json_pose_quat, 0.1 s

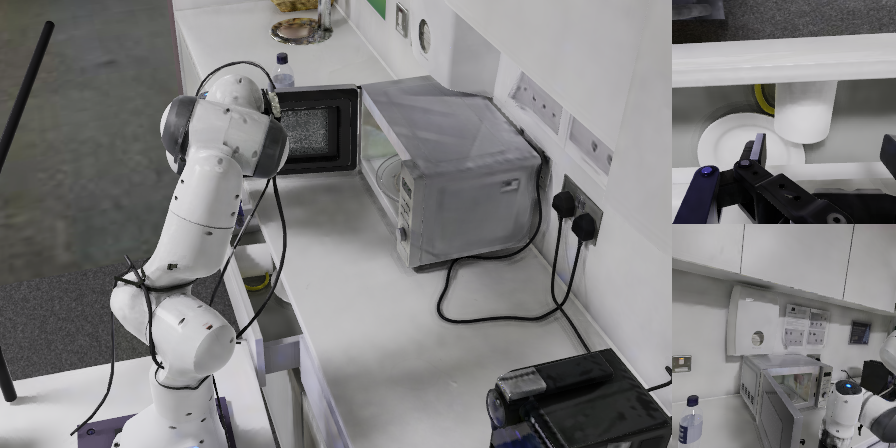R 576 -199 -13, -2 -12 -99, 100 -2 -1, 88. Camera -1075 4 1201, 77 -21 -60, -26 -96 0
{"arm": {"position": [0.576, -0.199, -0.013], "rotation": [0.038, 0.712, 0.699, -0.049], "gripper": 0.088}}

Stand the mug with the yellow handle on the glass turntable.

{"arm": {"position": [0.574, -0.195, -0.017], "rotation": [0.048, 0.705, 0.706, -0.050], "gripper": 0.087}}
